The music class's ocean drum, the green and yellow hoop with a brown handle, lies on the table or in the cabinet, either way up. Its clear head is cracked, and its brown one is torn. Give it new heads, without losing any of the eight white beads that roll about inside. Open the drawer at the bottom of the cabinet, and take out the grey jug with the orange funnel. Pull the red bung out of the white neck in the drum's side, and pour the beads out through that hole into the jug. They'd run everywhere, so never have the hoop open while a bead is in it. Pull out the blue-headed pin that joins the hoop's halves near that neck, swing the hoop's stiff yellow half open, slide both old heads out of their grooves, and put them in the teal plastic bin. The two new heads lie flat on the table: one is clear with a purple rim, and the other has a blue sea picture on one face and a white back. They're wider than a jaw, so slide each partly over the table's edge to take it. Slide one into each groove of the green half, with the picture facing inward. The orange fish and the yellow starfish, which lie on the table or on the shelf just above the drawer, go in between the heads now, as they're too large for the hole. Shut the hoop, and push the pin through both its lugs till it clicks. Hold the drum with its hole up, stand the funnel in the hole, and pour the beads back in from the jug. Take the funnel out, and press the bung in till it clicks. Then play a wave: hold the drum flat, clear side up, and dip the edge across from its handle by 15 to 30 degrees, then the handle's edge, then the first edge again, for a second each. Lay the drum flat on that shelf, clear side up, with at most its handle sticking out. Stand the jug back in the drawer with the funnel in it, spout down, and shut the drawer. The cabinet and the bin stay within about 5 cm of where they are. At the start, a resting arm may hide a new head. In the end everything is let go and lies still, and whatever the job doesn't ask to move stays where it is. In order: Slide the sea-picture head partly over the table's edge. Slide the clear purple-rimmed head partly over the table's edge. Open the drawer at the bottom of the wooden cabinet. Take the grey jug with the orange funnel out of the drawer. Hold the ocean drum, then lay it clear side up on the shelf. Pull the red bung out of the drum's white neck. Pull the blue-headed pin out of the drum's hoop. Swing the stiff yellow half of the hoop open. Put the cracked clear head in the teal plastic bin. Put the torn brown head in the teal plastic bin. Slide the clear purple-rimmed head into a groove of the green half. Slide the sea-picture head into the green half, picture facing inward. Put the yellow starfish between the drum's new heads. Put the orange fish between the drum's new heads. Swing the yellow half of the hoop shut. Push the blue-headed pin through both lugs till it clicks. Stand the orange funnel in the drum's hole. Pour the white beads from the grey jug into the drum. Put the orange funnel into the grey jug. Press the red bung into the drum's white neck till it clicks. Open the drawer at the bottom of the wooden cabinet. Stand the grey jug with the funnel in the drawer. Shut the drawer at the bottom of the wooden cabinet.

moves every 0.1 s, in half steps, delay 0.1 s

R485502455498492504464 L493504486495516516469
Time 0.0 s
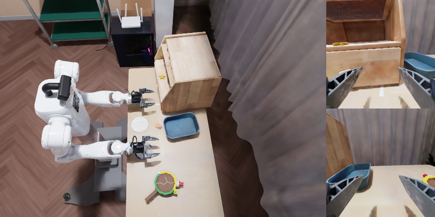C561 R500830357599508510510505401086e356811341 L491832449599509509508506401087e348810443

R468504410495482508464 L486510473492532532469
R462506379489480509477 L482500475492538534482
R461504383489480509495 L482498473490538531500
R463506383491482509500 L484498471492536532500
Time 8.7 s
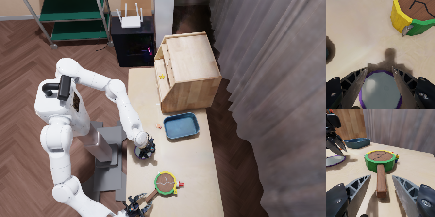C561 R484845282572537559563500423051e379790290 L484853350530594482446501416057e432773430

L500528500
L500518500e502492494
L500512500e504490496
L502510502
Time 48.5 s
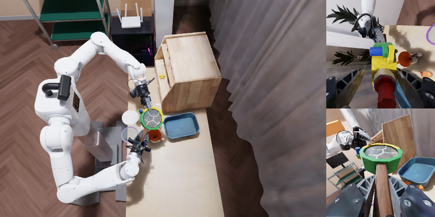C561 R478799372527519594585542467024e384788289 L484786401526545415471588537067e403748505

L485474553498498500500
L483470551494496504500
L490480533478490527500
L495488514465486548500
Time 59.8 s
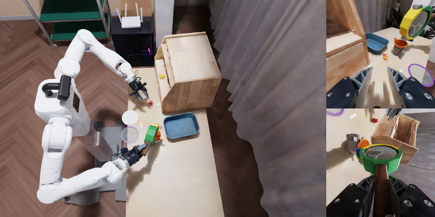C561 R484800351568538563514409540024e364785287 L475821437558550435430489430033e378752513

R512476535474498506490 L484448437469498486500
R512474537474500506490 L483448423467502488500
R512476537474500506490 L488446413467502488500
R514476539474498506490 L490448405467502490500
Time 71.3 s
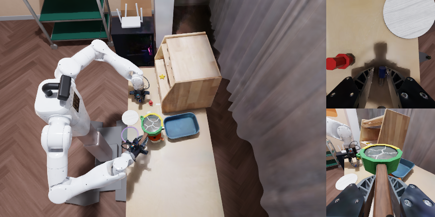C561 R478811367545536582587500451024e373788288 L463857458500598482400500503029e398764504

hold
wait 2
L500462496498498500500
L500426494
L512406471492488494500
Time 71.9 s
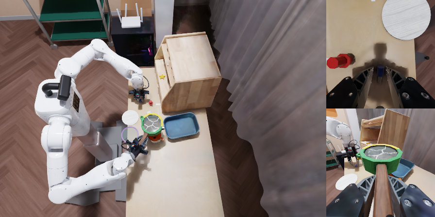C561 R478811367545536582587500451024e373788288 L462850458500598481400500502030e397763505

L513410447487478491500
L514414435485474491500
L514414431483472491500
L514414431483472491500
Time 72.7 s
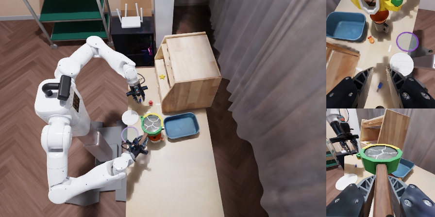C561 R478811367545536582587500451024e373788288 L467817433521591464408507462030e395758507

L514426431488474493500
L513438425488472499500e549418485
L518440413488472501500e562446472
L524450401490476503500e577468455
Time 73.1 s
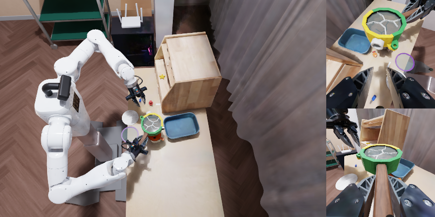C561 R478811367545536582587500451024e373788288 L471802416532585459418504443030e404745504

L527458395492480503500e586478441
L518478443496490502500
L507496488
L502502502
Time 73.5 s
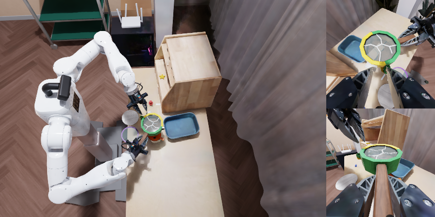C561 R478811367545536582587500451024e373788288 L474796403534584458423500437030e414742498

hold
hold
L500500500500500500470
L500500500500500500470
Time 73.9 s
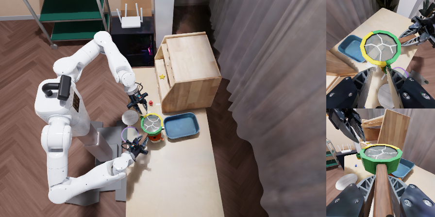C561 R478811367545536582587500451024e373788288 L474797403534584458423500436017e414742498

L500500500500500500484
hold
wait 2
L500518502
L500536504
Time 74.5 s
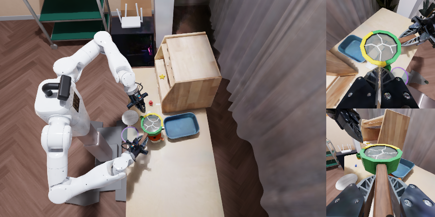C561 R478811367545536582587500451024e373788288 L475797403535584458423501436000e415742498

L498546500
L500542494e508486493
L504532494e513474491
L510522503
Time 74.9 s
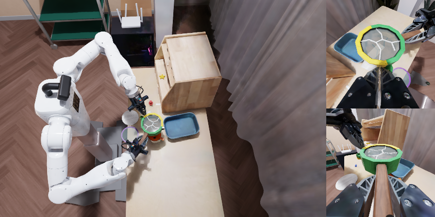C561 R478811367545536582587500451024e373788288 L475805402535584458423500436000e415742497

R498500496 L514510507502502500500
R496500494500498500490 L515502509502504500500
R495502490 L515498515502506502500e502468496
R493502488500496502490 L515498517504508502500e502460496
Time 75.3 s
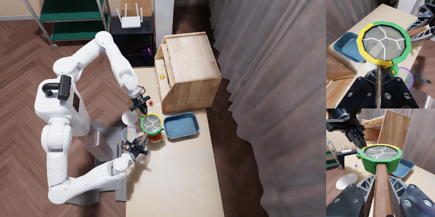C561 R478810366545536582588500452024e373787288 L477806403532585457421499439000e416739496

R487502483500494502490 L524496526506512500500
R485500477498492500490 L528498526506516502500
R485500477500492500490 L539496525506516502500
R485502477500492500490 L541496521506516502500e518460475
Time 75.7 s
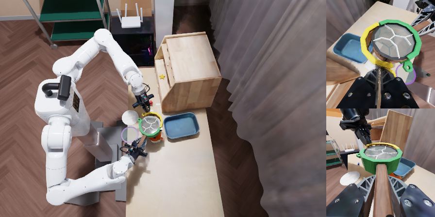C561 R475810362540536584590500457024e372785286 L483805408526587457414500449000e418733494

R483502477500494500490 L543496515504516502500e522456467
R484502475500494502490 L545496515506516502500
R486502475500492502490 L546498509508516503500
R488502475500492500490 L548496503506516500500
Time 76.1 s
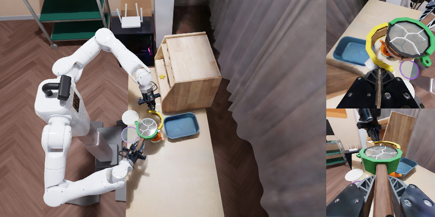C561 R472810358535536586593500462024e371783284 L491804409518589457408500461000e423727487

R485502477500494500490 L548498497506516500500
R483502477500494502490 L549498493506516500500
R485502477500492502490 L549498485506516500500
R485502477498492500490 L549498481506516500500
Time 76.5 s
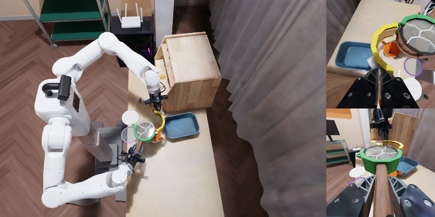C561 R470810354531536588594500466024e370781283 L499804407512590458404500472000e429725477

R485502477498492500490 L546500475506516500500
R485500477500492500490 L546502471506516500500
R487502477500494502490 L542502465506516500500
R485502477500494502490 L542502463506516500500
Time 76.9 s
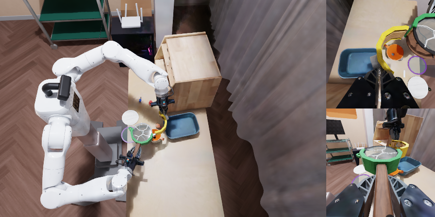C561 R467811350526536589596500472024e370779282 L507804401506592461401500485000e436726463

R491500485 L525496486502508500500
R496500494 L509490513
L501476520
L497472508
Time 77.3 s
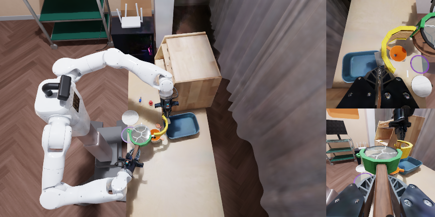C561 R466811347524536590597500474024e370778281 L511801399504592462401500490000e438728454

L498474504
L500478504
L500482504
L500484504
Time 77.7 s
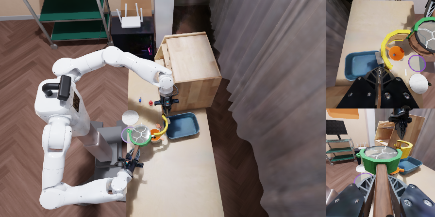C561 R466811347524536590597500474024e370778281 L511797400504592462400500490000e438725455

L500486504
L500486504
L500486504
L500490504
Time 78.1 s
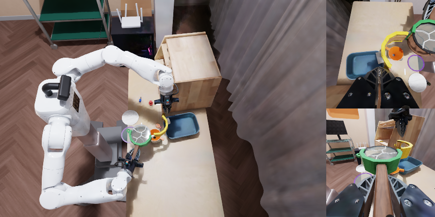C561 R466811347524536590597500474024e370778281 L511794400504592462400500491000e437724455

L500496502
hold
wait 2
L486498503491514483522
L472496502480530469522
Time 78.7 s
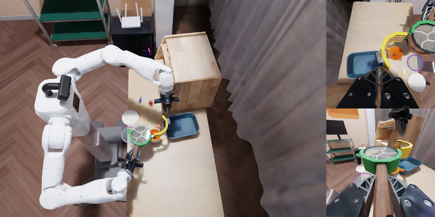C561 R466811347524536590597500474024e370778281 L511793401508591459400506493006e435723460

L454498499476538466516
L450502493476538466500
L452500495476536466500
L454498497476536466500
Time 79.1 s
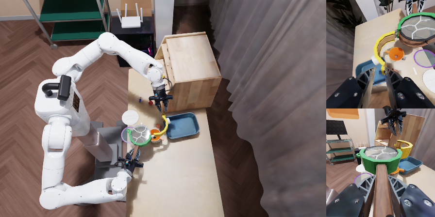C561 R466811347524536590597500474024e370778281 L504793402518579441407533516022e427723479

L452500495476536464500
L452504493476534464500
L451510489476530462500e462544554
L451516487476528460500e463550550
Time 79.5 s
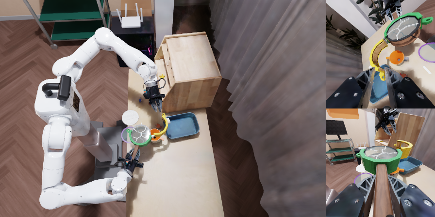C561 R466811347524536590597500474024e370778281 L496793402522562425427561529022e419729492

L445516476474526460500
L446516472475522458500
L442520472477522458500
L442524470477520458500
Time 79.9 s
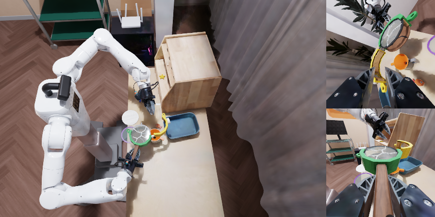C561 R466811347524536590597500474024e370778281 L487796398525540412456586527022e413739499

L444524470475520458500
L444522472475520456500
L448520475475518456500
L451522477475518458500
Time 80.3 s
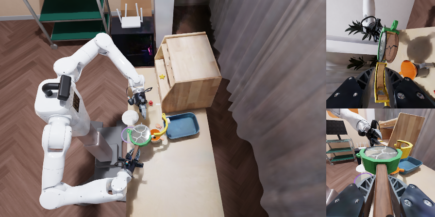C561 R466811347524536590597500474024e370778281 L476800392521515403492599514022e411748500

L473514484485510477500e501542492
L494506496e496520500
L504494500
hold
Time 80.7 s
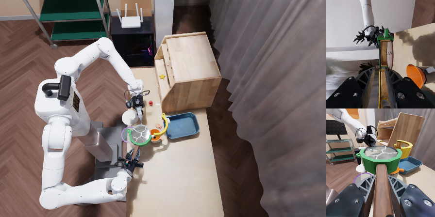C561 R466811347524536590597500474024e370778281 L472802390518507402502600508022e411755499

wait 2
L495500482498502500500
L492502463496504500500
L489502455
L491502459
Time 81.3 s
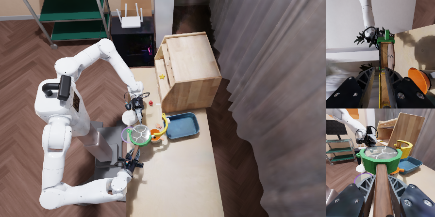C561 R466811347524536590597500474024e370778281 L471802385517506402503600506022e413756497

L488502463
L488500467
L492500475
L491498481
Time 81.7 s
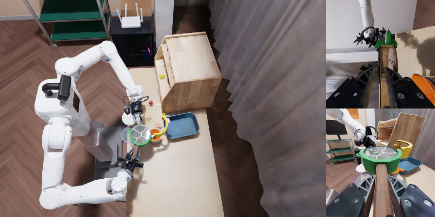C561 R466811347524536590597500474024e370778281 L470803379517506402503600506022e415757495

L495500490
L496498494
hold
hold
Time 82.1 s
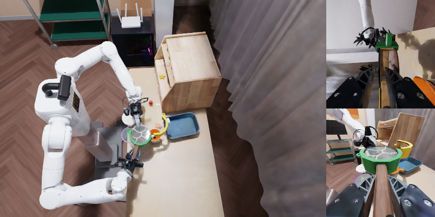C561 R466811347524536590597500474024e370778281 L469803377516506402503600506022e416757494

hold
L500498498500502500478
L500500498500502500478
L502500500500500500491
hold
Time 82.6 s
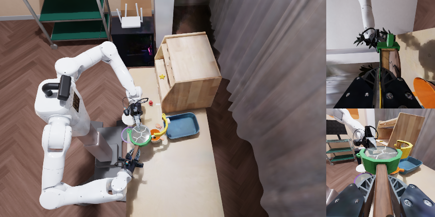C561 R466811347524537590597500474024e370778281 L469802377516505401503600506004e416757494

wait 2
R498500496 L502500504
R497502490 L501500508
R495502480 L503500514
R494502472 L505500516
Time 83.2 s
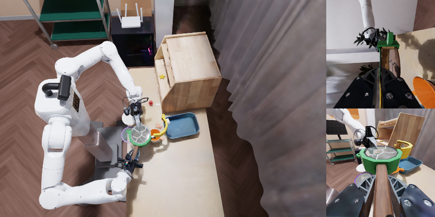C561 R465811345524536590597500474024e369777281 L469802378516505401502600506004e415757495

R492504465 L507500522
R492504461 L506498526
R489506453 L508498531
R487506447e491476489 L508496531
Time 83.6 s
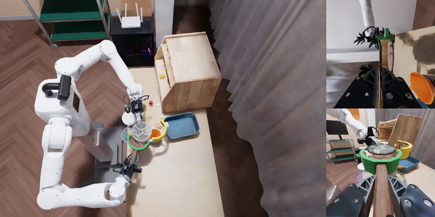C561 R463811339524536590597500475024e368776281 L471802383516506401502600506004e414756496

R488508441e491470485 L510496533
R484510439 L510496533
R481490451502510500490 L526510526506486504497
R478468463504520498490 L543524519513470509497
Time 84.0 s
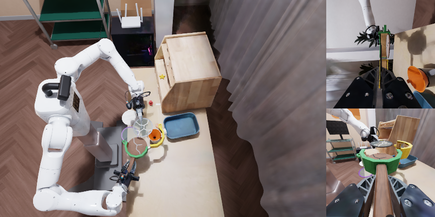C561 R460810327526535590596500472024e363772280 L475803390521508403501600509004e412755498

R474460468506524498490e429492515 L541526513515466511497
R474460468506524496490e431486516 L539524511513468511497
R481480481502512500490 L543526513515468513497
R492498494 L549528513515468513497e498510498
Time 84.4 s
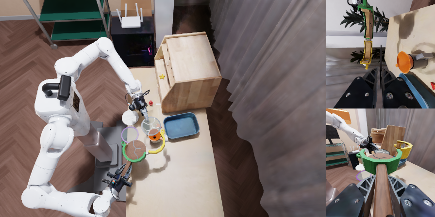C561 R455803321539531587591500459024e353772282 L485811394544523413488597520004e410755499

L555530514515470513497e507516490
L557534512515470513497
Re499480492 L567538516515470513497
Re499476490 L573546519517470517497
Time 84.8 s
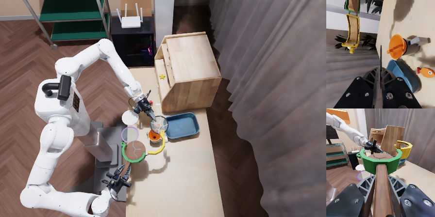C561 R455803322539531587591500459024e352771282 L498819398559539429472592527004e414757496

L579548517517470519497
L579542513517470517497
L580536507517470515497
L578530501517470517497
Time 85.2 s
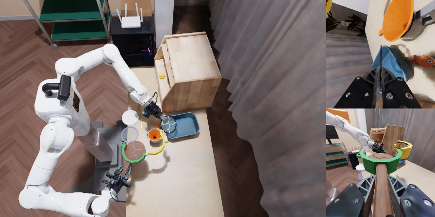C561 R455803321539532587591500459024e352769281 L513830402566556450452583530004e422759486

Re501480492 L577526491515470515497
Re501478490 L573524487513472513497e543522417
L547530487508484506497e522528439
L526534494
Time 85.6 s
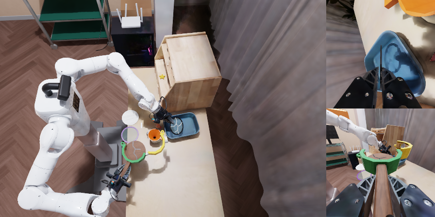C561 R455803321539532587591500459024e352767280 L525836400567566467440575528004e430762473

L512524501
L504504498
L502496496
L500496494
